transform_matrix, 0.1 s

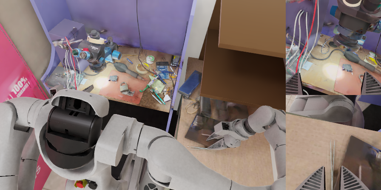R 247 -431 67, -1 38 -93, 97 21 8, 30. L 344 272 146, 91 3 -41, 17 -94 30, 119. Camera -215 -220 993, 57 16 -80, 26 -96 0
right matrix: -0.225 0.974 -0.009 0.247 0.901 0.212 0.378 -0.431 0.370 0.077 -0.926 0.067; gripper: 0.030
left matrix: 0.374 0.167 0.912 0.344 0.341 -0.940 0.032 0.272 0.862 0.299 -0.409 0.146; gripper: 0.119

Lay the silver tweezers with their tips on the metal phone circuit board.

right matrix: -0.217 0.976 -0.020 0.241 0.902 0.208 0.379 -0.408 0.374 0.064 -0.925 0.047; gripper: 0.027
